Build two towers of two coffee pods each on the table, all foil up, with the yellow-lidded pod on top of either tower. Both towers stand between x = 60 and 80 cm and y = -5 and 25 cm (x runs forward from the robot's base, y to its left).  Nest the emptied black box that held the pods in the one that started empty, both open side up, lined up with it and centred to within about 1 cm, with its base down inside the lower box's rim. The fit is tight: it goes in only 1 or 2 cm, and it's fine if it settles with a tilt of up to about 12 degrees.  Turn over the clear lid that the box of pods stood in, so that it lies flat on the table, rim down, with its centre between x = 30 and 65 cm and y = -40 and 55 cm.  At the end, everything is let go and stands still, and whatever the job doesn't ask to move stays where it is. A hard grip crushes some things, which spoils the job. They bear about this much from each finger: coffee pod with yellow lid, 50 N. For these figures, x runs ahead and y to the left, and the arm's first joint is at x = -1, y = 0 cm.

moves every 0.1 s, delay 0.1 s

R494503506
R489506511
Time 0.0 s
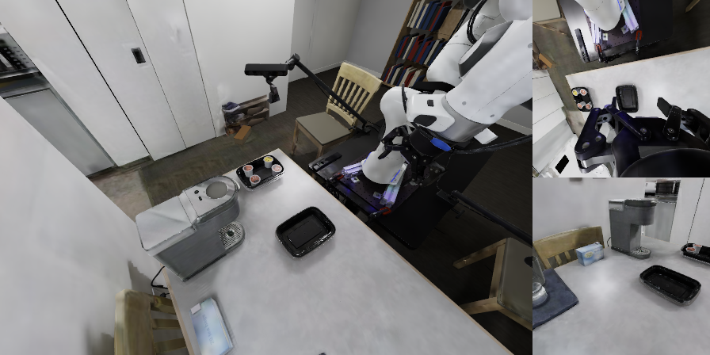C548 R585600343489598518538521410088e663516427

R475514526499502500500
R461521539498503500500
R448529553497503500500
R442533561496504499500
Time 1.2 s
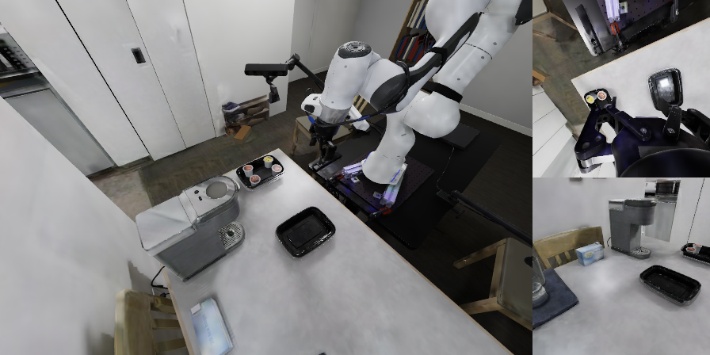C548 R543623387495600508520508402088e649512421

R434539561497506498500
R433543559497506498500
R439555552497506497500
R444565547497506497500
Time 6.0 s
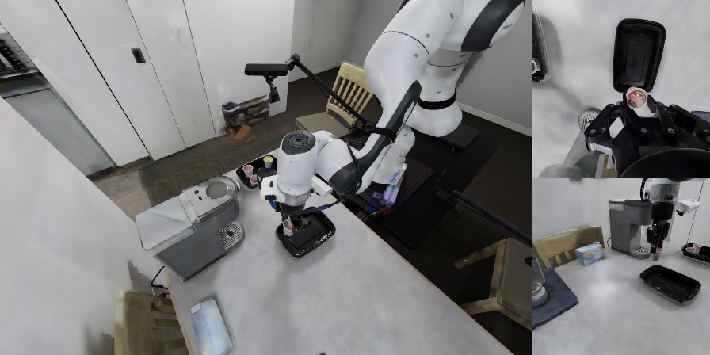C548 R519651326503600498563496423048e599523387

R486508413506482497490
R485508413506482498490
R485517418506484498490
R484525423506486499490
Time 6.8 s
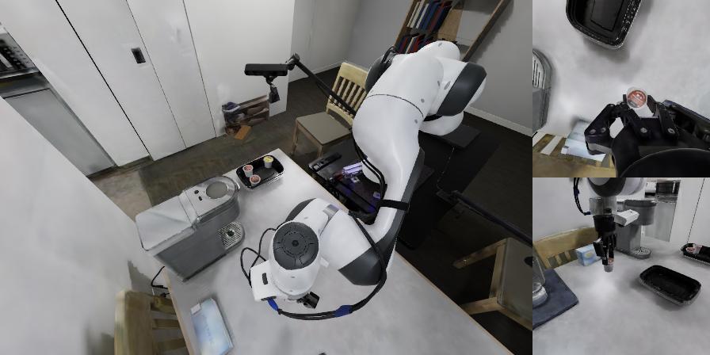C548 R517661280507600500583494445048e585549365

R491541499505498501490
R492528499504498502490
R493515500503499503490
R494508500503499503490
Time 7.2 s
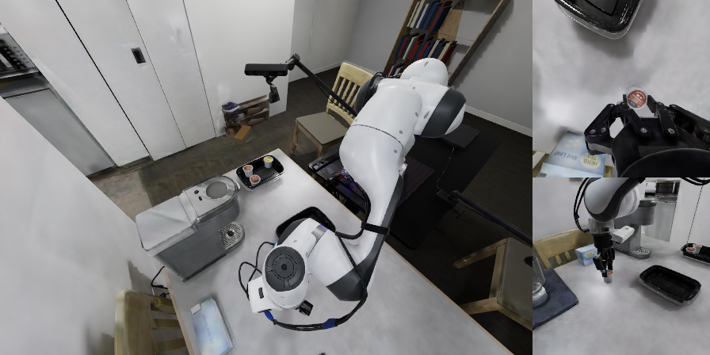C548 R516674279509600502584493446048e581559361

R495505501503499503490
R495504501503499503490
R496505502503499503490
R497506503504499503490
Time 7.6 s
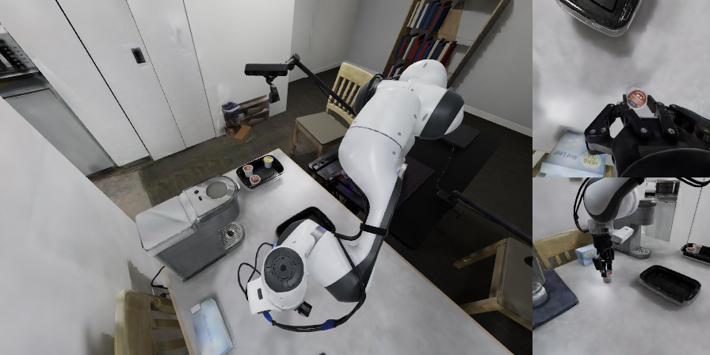C548 R515674278509600502584494446048e581560360

R498506502503499502490
R499504501502500502490
R499502501
hold
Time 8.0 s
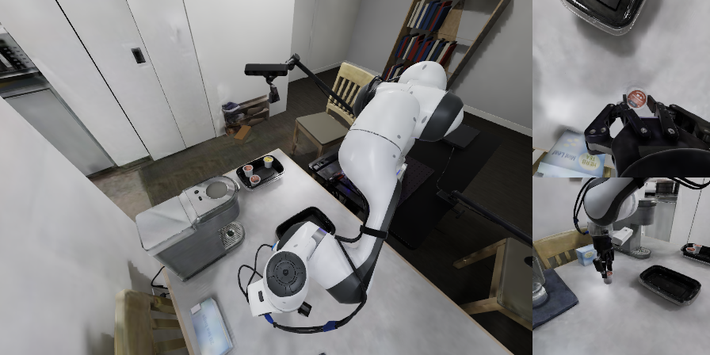C548 R515675279507600504585496448048e581561360

R498500502
hold
hold
hold
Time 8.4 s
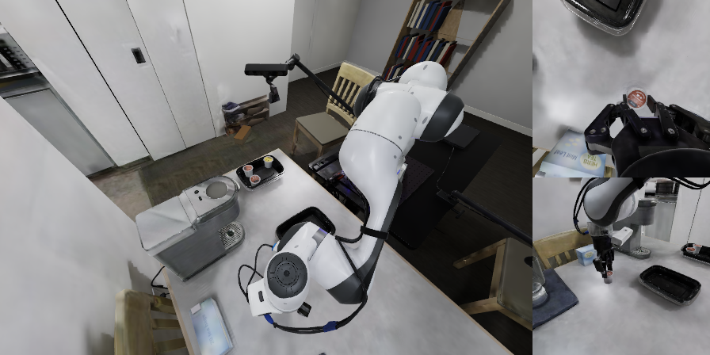C548 R514675279506600505585497447048e581561360

hold
hold
R501500500500500500540
R501500500500500500540
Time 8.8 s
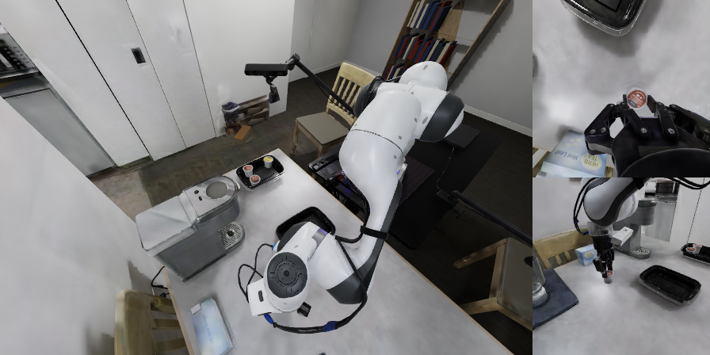C548 R514675279506600505585497447048e581561360

R501500500500500500540
R501500500500500500532
R501491500500500500524
R500481500500500500515
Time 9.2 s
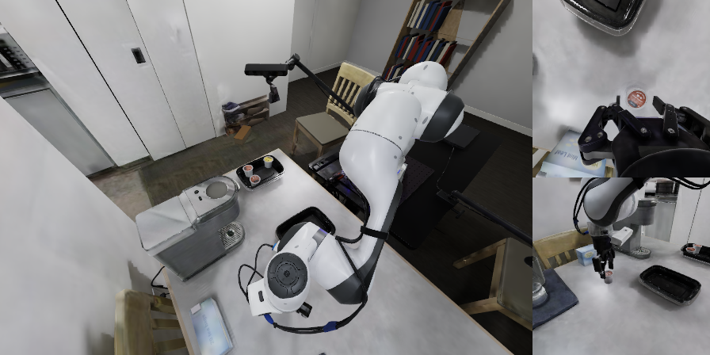C548 R514675279506600505585497447078e581560360

R503461507500497500506
R506443515500495500500
R517442540501491499500
R528448564501487498500
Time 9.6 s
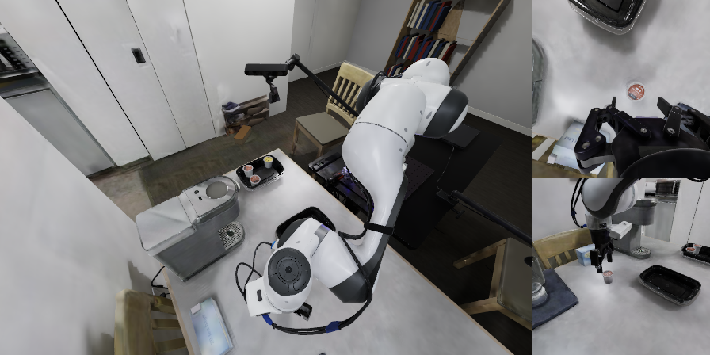C548 R512667278503600503585499448089e583556361

R536466590501483497500
R541480604500481497500
R539489612499478498500
R536493614498476499500
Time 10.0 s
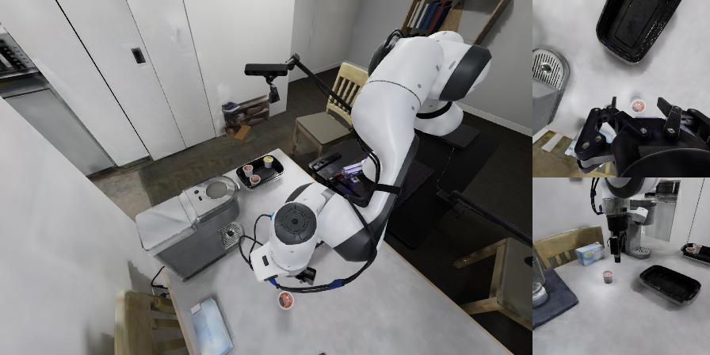C548 R516658298504600505591499459089e587540372

R526493612498474499500
R517492609497474500500
R503491603497473501500
R493491598496473501500
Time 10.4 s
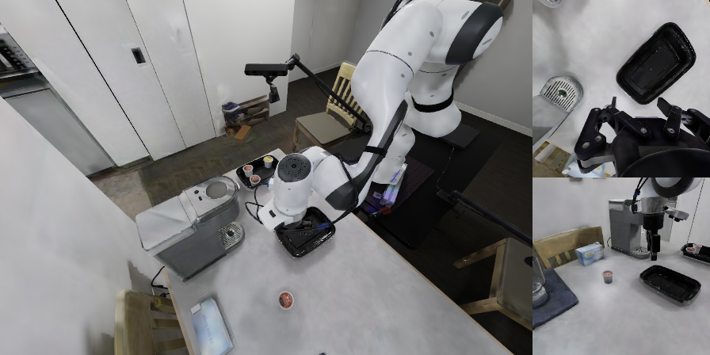C548 R517659330504600505598497480089e593527387

R481491592496473501500
R472492587496473501500
R465493583496474501500
R462494580496475501500
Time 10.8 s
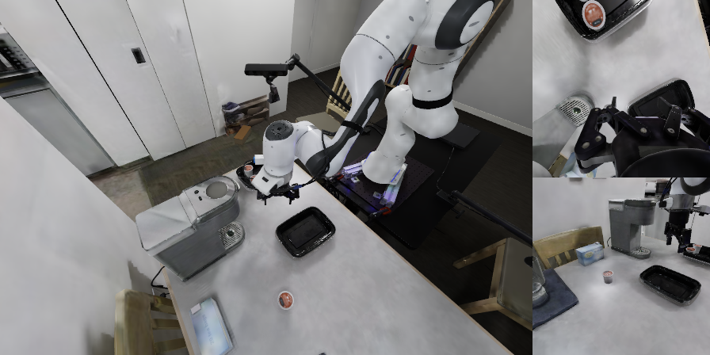C548 R509658359502600504600498504089e594523398

R459495577496476501500
R455495575496478500500
R456508566496481500500
R458522558496483499500
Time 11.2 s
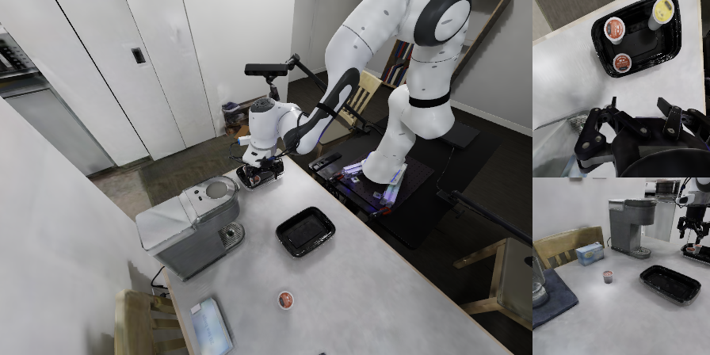C548 R496656386500600503597499525089e590524406

R470540537496486499500
R478551520496489499500
R486548504497492499500
R490539497497495500500
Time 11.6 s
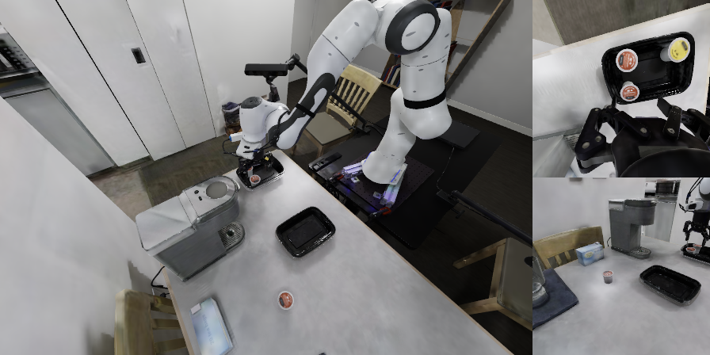C548 R488666401500600502594499535089e582530410

R492522495498496500500
R493508496498496501500
R494499497498496501500
R495496497498496501500
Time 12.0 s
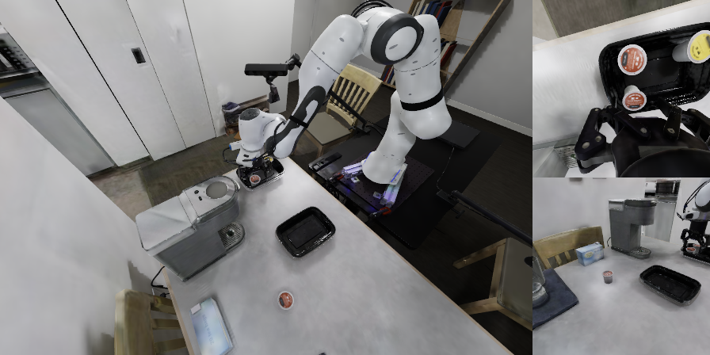C548 R487675400501600501593498536089e576535411

R497496497498496501500
R498497497498497500500
R499498497
R500498497
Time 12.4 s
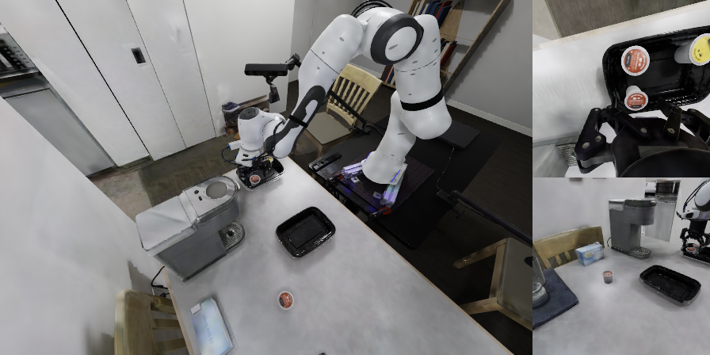C548 R486674400500600501592499538089e576535411

R501499498
R501499498
hold
hold
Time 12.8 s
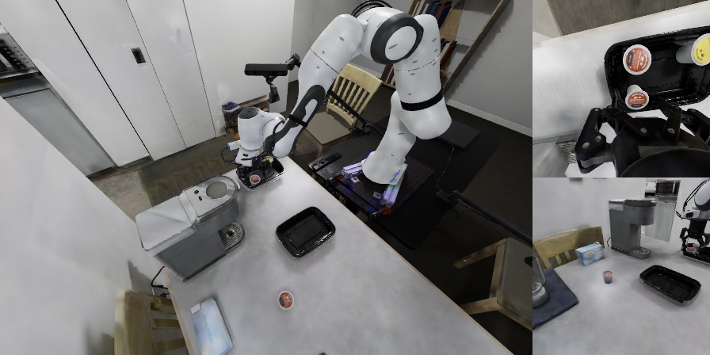C548 R486674400500600500592500539089e576535411

hold
hold
hold
R501500500501500500460
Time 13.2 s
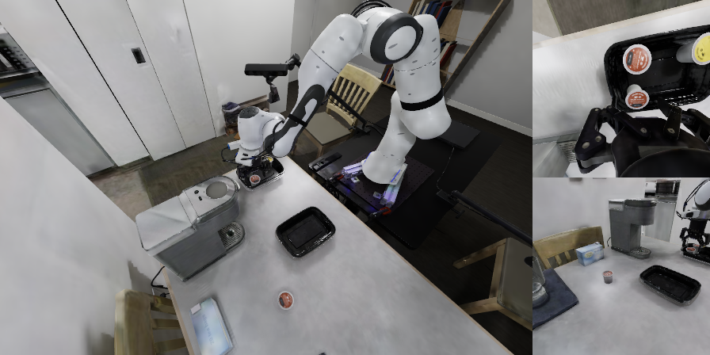C548 R486674399500600499592500539089e576535411

R501500501501500500460
R501500501501500500460
R501500501501500500460
R501500501501500500460
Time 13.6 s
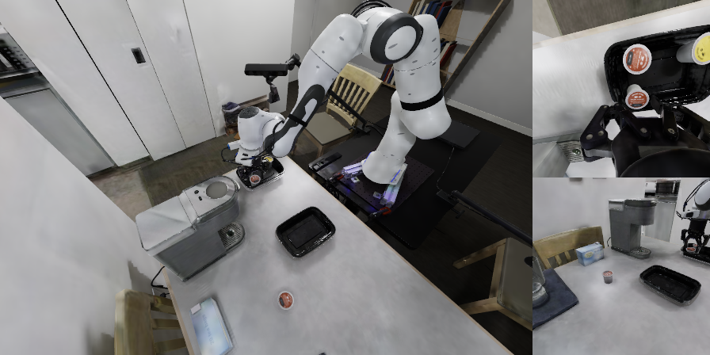C548 R486674399500600499592500539062e576535411

R501500501501500500460
R502492502501500500460
R502484503501500500460
R505464504501501500460
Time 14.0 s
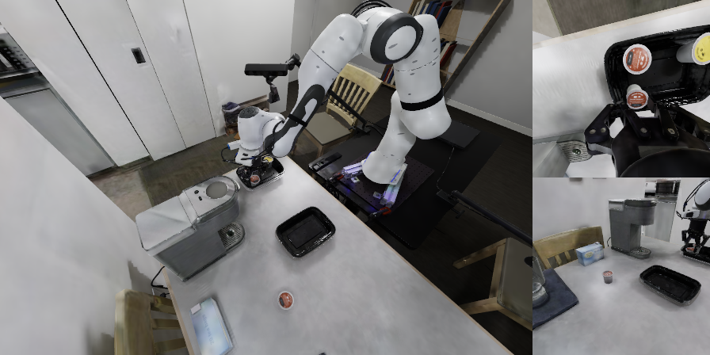C548 R486674399500600499592500539049e577534411

R508446505
R517440492500504499490
R525441478499507499490
R537459454498511499490
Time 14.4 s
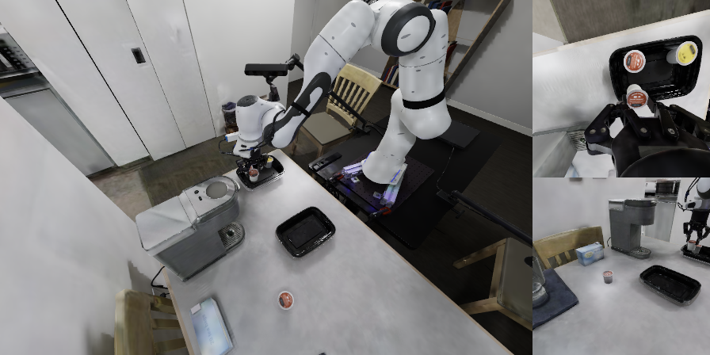C548 R485661399500600500592500538049e582529411

R545476436498515499490
R550490423498518499490
R551497419498520499490
R548498420498522500490
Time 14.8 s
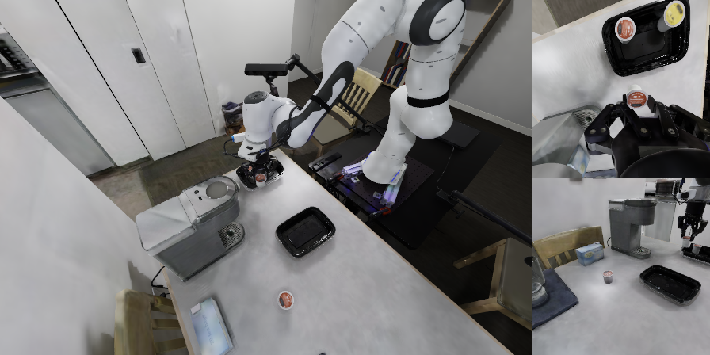C548 R495653379501600498596500527049e591523406

R544498423497523501490
R540497424497524502490
R537497424497525502490
R530497422497525502490
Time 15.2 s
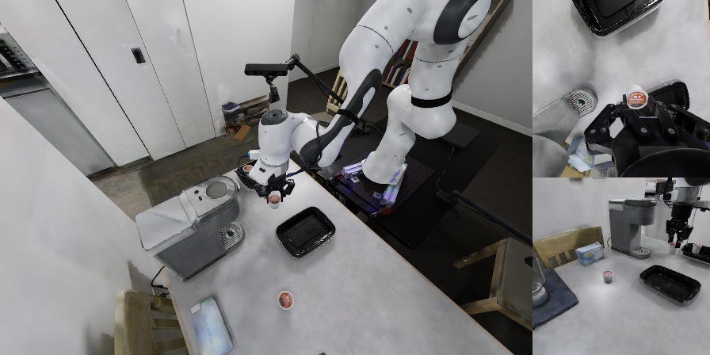C548 R509653354502600496600498507049e595522399

R524497419496525502490
R509498416496525502490
R494500413496525502490
R471503416496523501490
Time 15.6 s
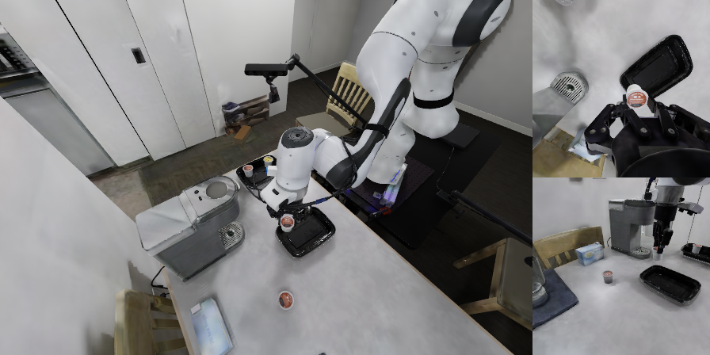C548 R518651329500600493599499484049e597522393

R453507420497521501490
R445519436499518500490
R443531450500516499490
R454551467501514499490
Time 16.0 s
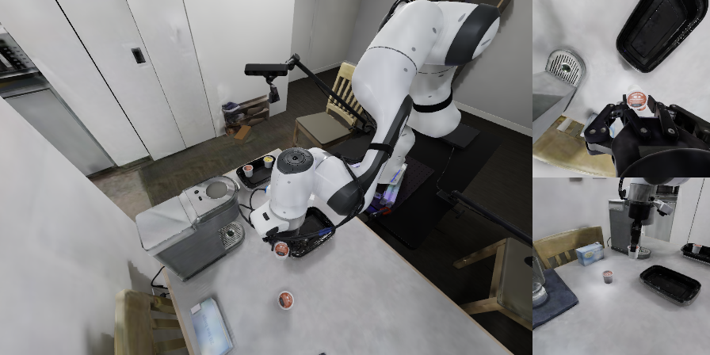C548 R509651306497599488594499466049e590530384

R465565478502513500490
R477564487502509500490
R483555490502506502490
R486540493501504503490
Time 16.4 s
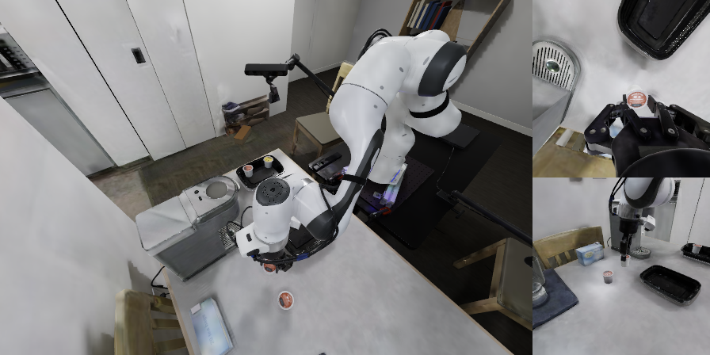C548 R502667300499599488590496457049e580543377

R488528495501503503490
R489515496501503503490
R490508497501503503490
R490505497501502504490
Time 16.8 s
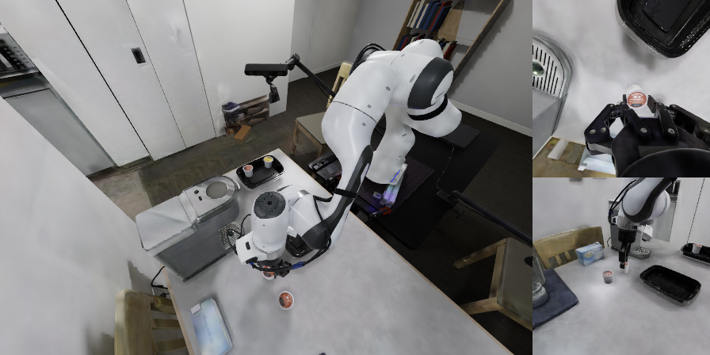C548 R501675299500599488590495456049e577548375

R491504498501502504490
R492505499501502503490
R493506499501502503490
R494506499501502503490
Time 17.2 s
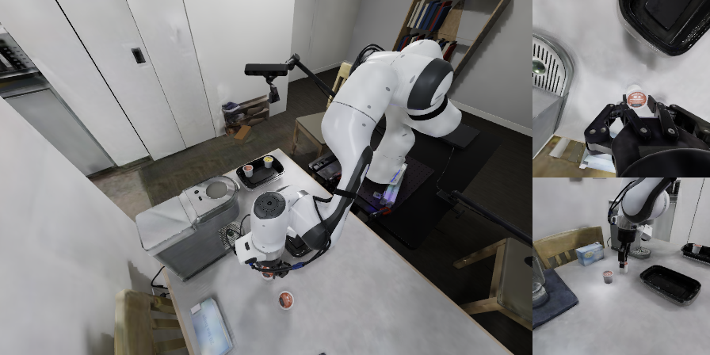C548 R500674299498599489590497456049e577549374

R496505499
R498503499
hold
hold
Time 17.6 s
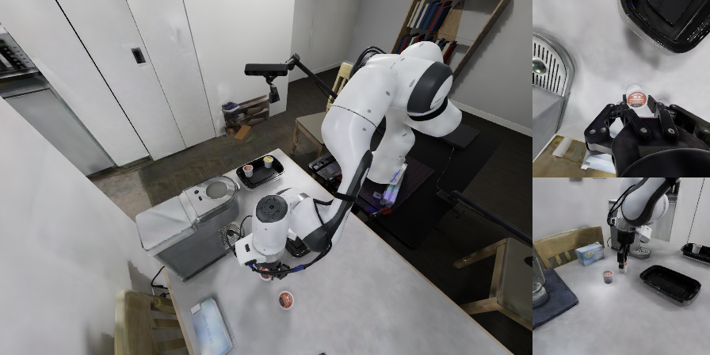C548 R499676299496599489589499455049e577550373

hold
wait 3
R500500500500500499540
R500500500500500499540
R500500500500500499540
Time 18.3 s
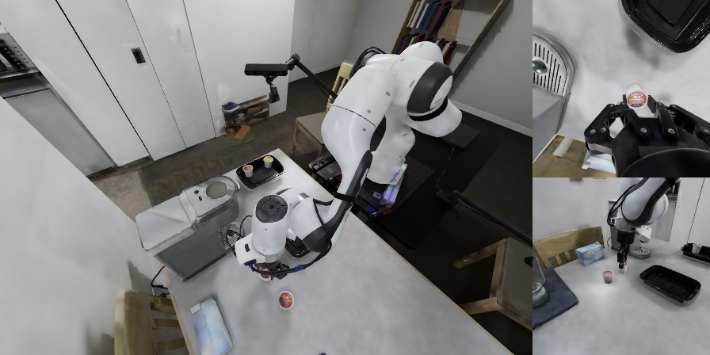C548 R499676299496599489589499455053e577550373

R501500501500500499532
R501491501500500499523
R501482501500500499514
R505462504501499499506
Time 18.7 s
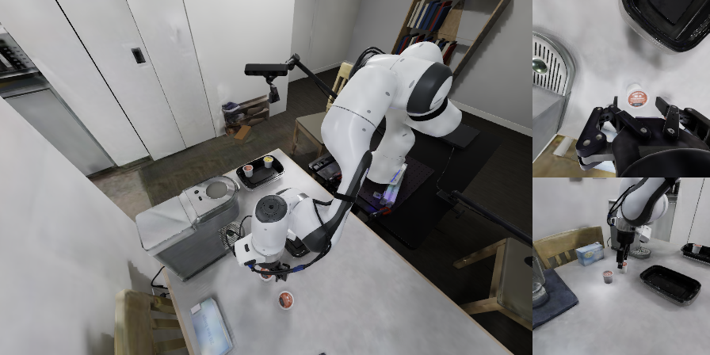C548 R498675298495599489589499454086e577550373

R511443509502498498500
R527440523504497497500
R542444535505496497500
R559463557507495496500
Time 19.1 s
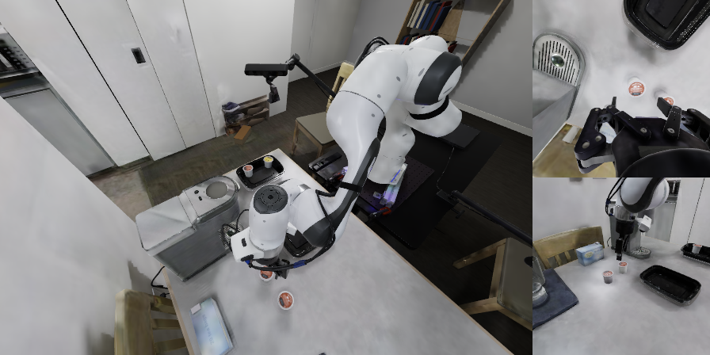C548 R498664299494599490589500455088e580544376

R571480574508494495500
R568490592509492495500
R560493601509491496500
R543492606509490497500
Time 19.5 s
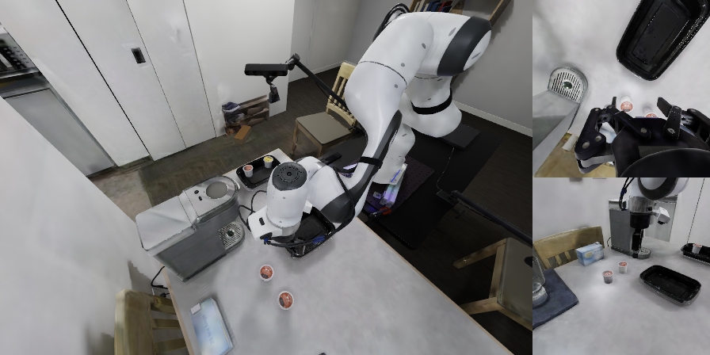C548 R511659316499600498591500458088e589531383

R530491607509489498500
R515491606508489498500
R506492603508489498500
R499492600509489497500
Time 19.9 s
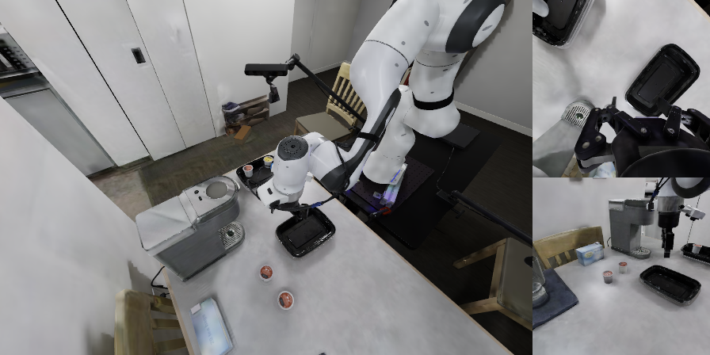C548 R516658346502600508594501465088e595523393

R495493597509489496500
R494493595509489496500
R493492594509489495500
R493492593509490495500
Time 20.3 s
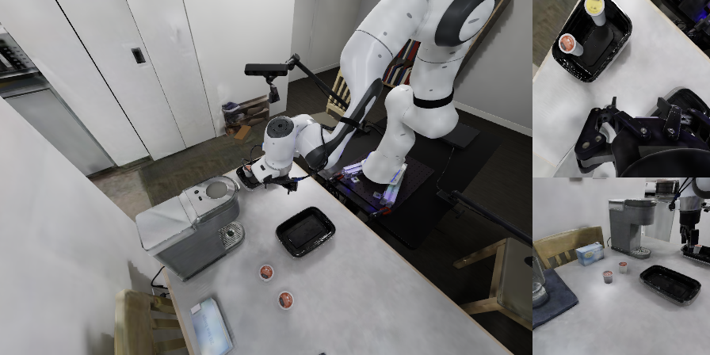C548 R510658376502598518596503472088e596521399

R492492592509490495500
R491493591508490495500
R490495590507491495500
R491510584506492495500
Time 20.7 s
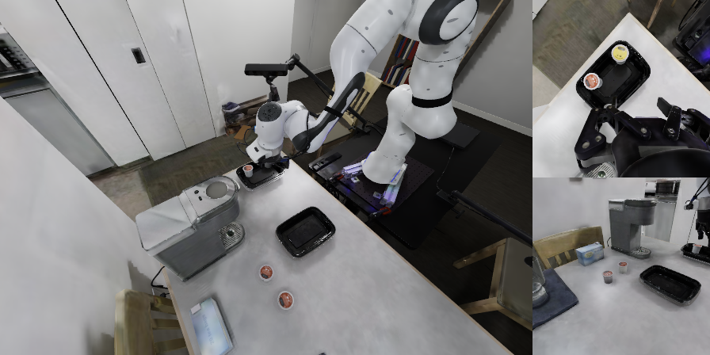C548 R504657405503596527598503480088e594522405

R490524578505492496500
R493539558504493497500
R494549540502494498500
R496545522500495498500
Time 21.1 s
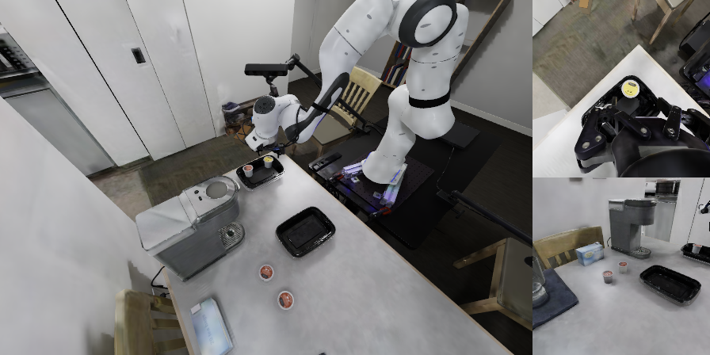C548 R503663429505594534599501484088e589524409

R497536511499496498500
R496520505499496499500
R495508503499496500500
R496500502499497501500
